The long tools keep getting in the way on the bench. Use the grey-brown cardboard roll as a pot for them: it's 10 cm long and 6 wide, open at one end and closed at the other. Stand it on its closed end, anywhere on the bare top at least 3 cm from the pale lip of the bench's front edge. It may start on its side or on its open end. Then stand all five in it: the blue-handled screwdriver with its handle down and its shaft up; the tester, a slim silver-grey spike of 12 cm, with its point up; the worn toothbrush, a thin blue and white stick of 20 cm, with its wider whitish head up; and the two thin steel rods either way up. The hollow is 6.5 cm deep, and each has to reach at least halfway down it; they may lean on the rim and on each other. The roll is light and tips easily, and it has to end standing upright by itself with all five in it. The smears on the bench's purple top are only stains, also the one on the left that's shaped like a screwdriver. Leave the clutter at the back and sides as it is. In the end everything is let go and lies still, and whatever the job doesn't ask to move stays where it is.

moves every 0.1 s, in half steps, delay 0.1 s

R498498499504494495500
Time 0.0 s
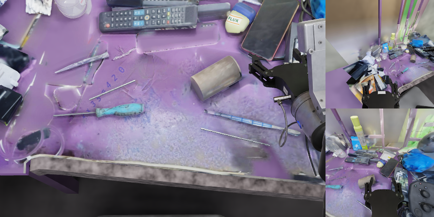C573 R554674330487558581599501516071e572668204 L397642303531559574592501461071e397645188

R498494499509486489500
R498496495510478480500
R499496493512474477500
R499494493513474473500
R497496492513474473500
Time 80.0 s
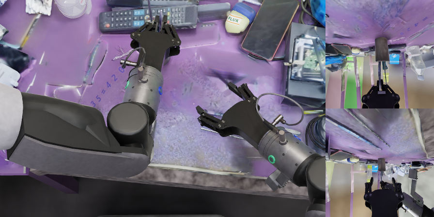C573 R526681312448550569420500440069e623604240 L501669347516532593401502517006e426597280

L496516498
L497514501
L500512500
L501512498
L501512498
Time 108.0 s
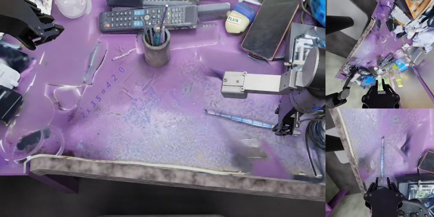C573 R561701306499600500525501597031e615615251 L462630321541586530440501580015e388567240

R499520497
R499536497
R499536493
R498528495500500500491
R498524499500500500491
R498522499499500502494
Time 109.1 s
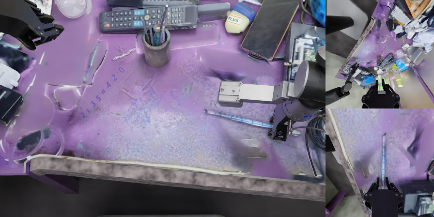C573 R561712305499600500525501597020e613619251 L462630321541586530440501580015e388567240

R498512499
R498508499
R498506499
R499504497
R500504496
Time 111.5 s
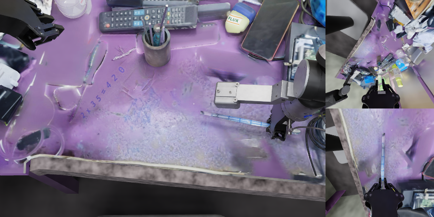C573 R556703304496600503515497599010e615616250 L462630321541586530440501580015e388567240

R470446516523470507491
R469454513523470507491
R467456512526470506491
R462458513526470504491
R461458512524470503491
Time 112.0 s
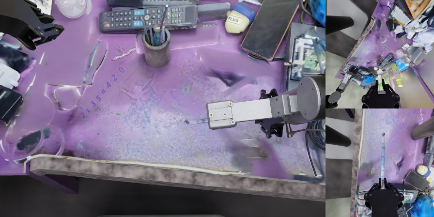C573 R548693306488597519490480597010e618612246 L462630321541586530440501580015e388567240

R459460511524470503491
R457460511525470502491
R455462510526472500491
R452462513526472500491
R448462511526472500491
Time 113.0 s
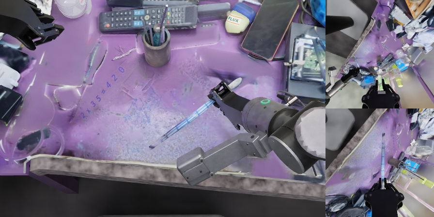C573 R524677310471582550445443561010e617610249 L462630321541586530440501580015e388567240

R443468512528476494491
R443468512531476493491e479512526
R443468512531476493491e476512527
R442472509529476492491
R445472512530478490491
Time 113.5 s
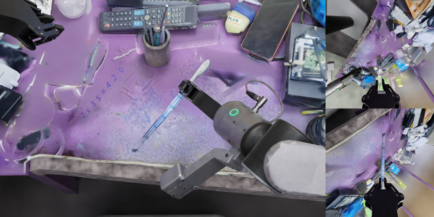C573 R510669313464569563431435531010e612612256 L462630321541586530440501580015e388567240

R447472513530480490491
R450472517532480489491
R453472515532482489491
R453474515531484487491
R455474516533484488491
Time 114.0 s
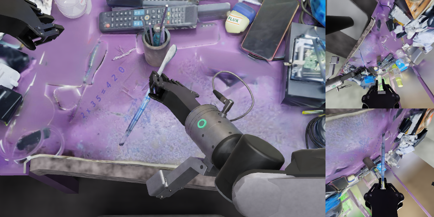C573 R497664316458554573421439499010e604612264 L462630321541586530440501580015e388567240

R456472519533484488491e467502528
R460476518532486485491
R463478517534486486491
R465478518534488486491
R470480520534490486491
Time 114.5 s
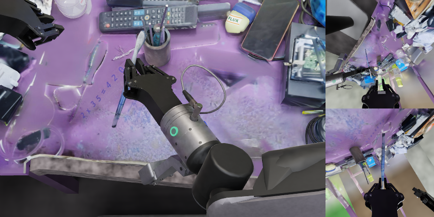C573 R487658321453534581415456470010e595612271 L462630321541586530440501580015e388567240

R470478520534490486491
R478480521535492484491
R480478522535492484491
R485480522535494484491
R488480523535496484491
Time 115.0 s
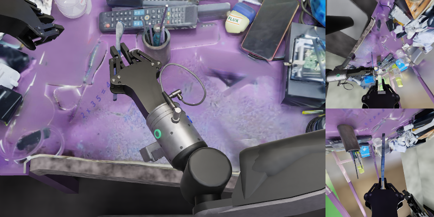C573 R481653326451515586414480454010e588611276 L462630321541586530440501580015e388567240

R494482526533496483491
R498482527529498486491e493506501
R502484522523500490491e501512498
R506490517512500496491
R507488516507500499491
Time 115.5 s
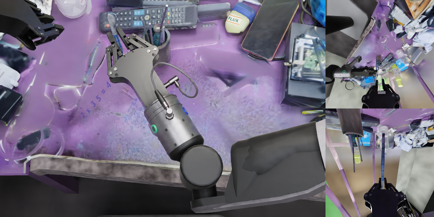C573 R481651330450502586414500450010e585611277 L462630321541586530440501580015e388567240

R508486516505500498491
R508486516505500498491
R510488517507502499491e514504493
R507490514e512508492
R505492509
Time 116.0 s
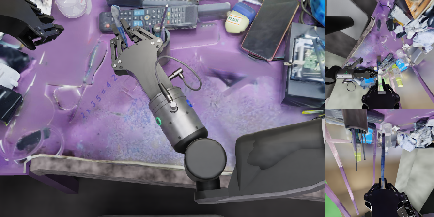C573 R483650333450500587413504450010e587611276 L462630321541586530440501580015e388567240

R502490505
R501490503
R499490502
R499490502
R499492502
R499494502
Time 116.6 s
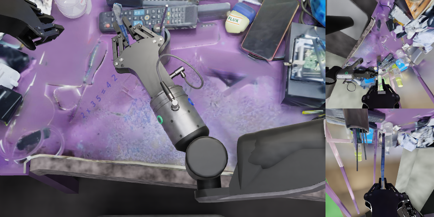C573 R483649334450500587413504450010e587612276 L462630321541586530440501580015e388567240

hold
hold
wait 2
R500500515500510500491
R502500533500520500491
R502502542498528499491
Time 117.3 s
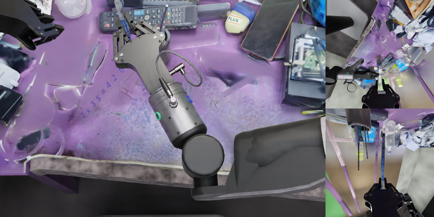C573 R484648336455499589411504455010e586612276 L462630321541586530440501580015e388567240

R510504545498532499491
R528506537497522501491e492536493
R548510530497514501491e527534481
R553518524497510501491
R533514514
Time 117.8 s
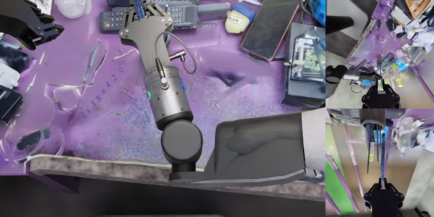C573 R492649347474500597404504474010e583619276 L462630321541586530440501580015e388567240

R516522504
R506534500e503534486
R499546497e498544484
R501548498
R499532497
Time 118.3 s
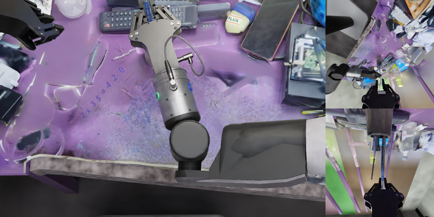C573 R494655347474500597404504474010e584623273 L462630321541586530440501580015e388567240

R497524497
R497524497e499528487
R499526497e502532484
R503526499
R504520500
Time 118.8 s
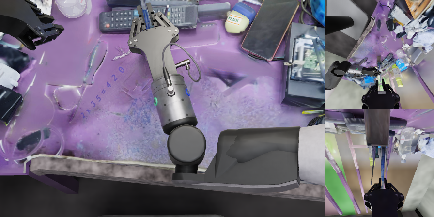C573 R493660347474500597404504474010e584629271 L462630321541586530440501580015e388567240

R500516500
R498518499
R499520497e502526486
R500514496e504524484
R503512497
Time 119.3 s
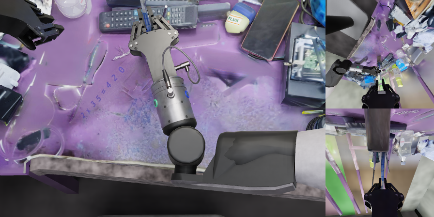C573 R493663347474500597404504474010e583632270 L462630321541586530440501580015e388567240

R501506498
hold
hold
hold
hold
hold
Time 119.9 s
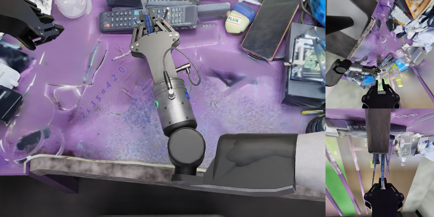C573 R493664347474500597403504474010e584633269 L462630321541586530440501580015e388567240

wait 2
R500500500500500500514
R500500500500500500508
R501500498500500500505
hold
R508490475e518514482
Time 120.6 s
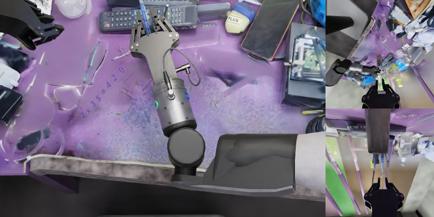C573 R493664347474500597403504474017e586633268 L462630321541586530440501580015e388567240

R514480454e532516474
R529482445497492501500
R540480445500482500500
R545484453500482500500
R551486458500482500500
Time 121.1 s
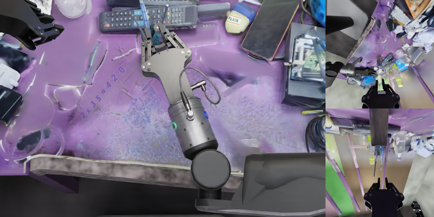C573 R498659335466500594406504466017e596631262 L462630321541586530440501580015e388567240

R559484461501482498500
R561490466501484498500
R552484473500484500500
R544484481499486497500
R539482488501490498500
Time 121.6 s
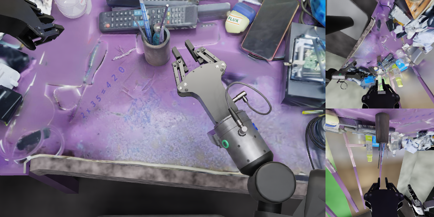C573 R511655325449500586414504449017e614620250 L462630321541586530440501580015e388567240

R532484489500492500500
R525490493500492500500
R519476495500492500500
R519466495500492500500
R513472499
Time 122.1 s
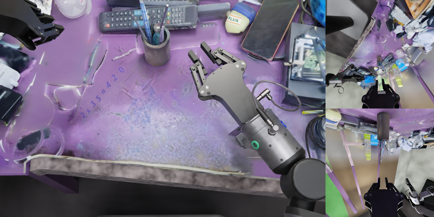C573 R516650322441501581419503441017e620614242 L462630321541586530440501580015e388567240

R509486504
R502496501
hold
hold
hold
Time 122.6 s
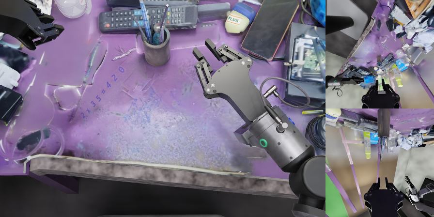C573 R516649322441500581419504441017e621612240 L462630321541586530440501580015e388567240

hold
hold
hold
hold
hold
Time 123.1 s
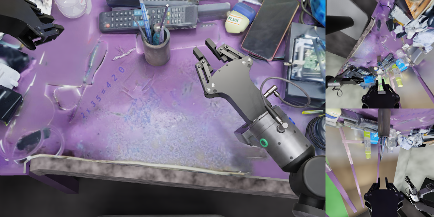C573 R517649323441500581419504441017e621612240 L462630321541586530440501580015e388567240

hold
hold
hold
hold
hold
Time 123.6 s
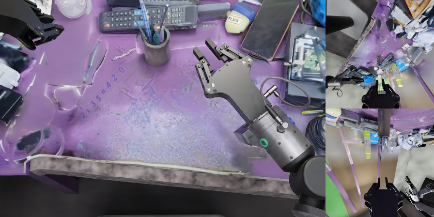C573 R517649323441500581419504441017e621612240 L462630321541586530440501580015e388567240

done
